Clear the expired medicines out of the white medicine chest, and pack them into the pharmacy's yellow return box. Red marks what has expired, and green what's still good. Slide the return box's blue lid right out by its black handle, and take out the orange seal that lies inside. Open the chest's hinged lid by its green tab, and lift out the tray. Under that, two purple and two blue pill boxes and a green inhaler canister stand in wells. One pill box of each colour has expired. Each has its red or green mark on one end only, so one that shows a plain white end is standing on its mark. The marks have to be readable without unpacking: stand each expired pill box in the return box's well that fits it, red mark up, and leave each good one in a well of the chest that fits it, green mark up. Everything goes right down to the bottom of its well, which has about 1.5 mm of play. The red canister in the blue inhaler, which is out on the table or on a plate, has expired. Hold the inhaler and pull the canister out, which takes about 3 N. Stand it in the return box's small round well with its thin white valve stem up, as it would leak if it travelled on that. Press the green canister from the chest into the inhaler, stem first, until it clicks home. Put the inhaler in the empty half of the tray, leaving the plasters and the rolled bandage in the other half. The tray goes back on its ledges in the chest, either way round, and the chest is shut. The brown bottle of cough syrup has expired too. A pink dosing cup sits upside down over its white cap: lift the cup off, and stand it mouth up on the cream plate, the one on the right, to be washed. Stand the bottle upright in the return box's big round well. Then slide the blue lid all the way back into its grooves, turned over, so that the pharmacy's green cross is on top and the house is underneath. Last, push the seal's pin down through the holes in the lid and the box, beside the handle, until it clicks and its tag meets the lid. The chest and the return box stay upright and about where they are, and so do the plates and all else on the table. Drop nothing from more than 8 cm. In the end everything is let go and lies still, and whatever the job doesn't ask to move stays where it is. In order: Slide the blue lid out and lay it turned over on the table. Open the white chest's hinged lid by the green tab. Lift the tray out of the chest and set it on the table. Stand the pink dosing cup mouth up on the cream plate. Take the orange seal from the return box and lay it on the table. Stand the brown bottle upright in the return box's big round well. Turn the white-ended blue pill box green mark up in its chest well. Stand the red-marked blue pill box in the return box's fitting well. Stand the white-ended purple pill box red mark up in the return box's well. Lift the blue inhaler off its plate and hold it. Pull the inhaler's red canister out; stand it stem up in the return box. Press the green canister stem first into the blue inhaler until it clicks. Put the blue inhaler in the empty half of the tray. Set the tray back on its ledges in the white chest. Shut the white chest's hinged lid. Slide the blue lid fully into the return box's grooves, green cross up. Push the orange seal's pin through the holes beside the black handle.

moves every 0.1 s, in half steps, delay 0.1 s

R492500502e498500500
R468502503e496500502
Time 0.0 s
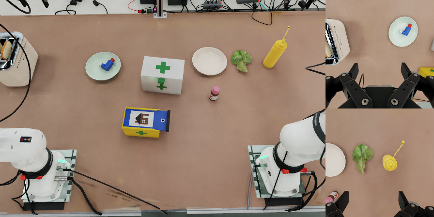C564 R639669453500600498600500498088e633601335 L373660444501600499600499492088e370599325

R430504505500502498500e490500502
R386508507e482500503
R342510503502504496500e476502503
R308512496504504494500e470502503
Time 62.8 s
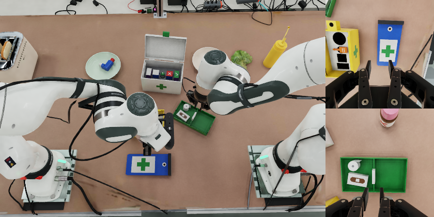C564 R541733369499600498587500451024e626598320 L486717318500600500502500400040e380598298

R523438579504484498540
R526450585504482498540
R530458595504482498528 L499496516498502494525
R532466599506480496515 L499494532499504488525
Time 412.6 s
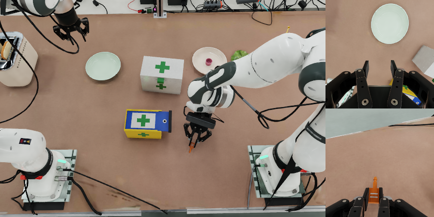C564 R533751329475570433406500535022e604606334 L409687425500600500594500535049e376598311

R510396500502500494490
R508424504505502488490
R500448510511504476490
R491462516515506469490
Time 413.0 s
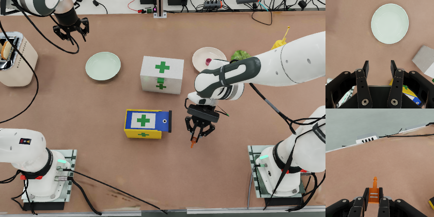C564 R535737331477574436407503537022e615600325 L409687425500600500594500535049e376598311

R481466517520508463490
R467464523524510461490
R461462526528512461490
R459460528530512461490
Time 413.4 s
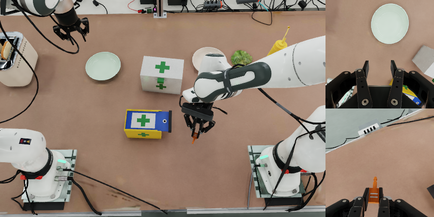C564 R534732335493586449413519545022e619599321 L409687425500600500594500535049e376598311

R459462530530514461490
R459462528530514461490
R459462526530516461490
R455466526528516461490
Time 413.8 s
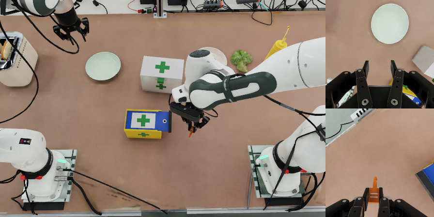C564 R530725340507594466422526557022e618599320 L409687425500600500594500535049e376598311

R451472524528516461490
R445480524528516461490
R439490523528518461490
R433494523528518461490
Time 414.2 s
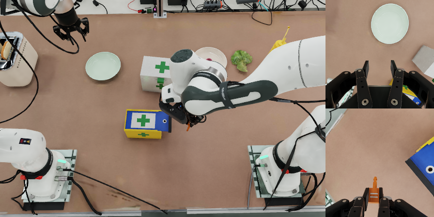C564 R527720343520596481432528568022e614600321 L409687425500600500594500535049e376598311

R429498523530518461490
R425502523530518461490
R423504521532520461490
R421506521532520461490
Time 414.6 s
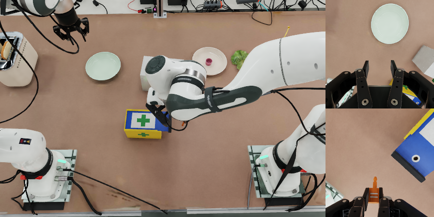C564 R521717347535593495445525580022e603604325 L409687425500600500594500535049e376598311

R419508520534520463490
R417510520536520464490
R417510520538518466490
R419512520540518466490
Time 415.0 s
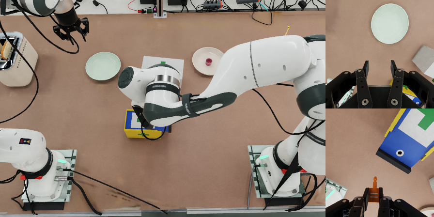C564 R513715350550586508458516589022e588613328 L409687425500600500594500535049e376598311

R423516519537516468490
R427520517537514472490
R439536513527510477490
R452546508519508483490
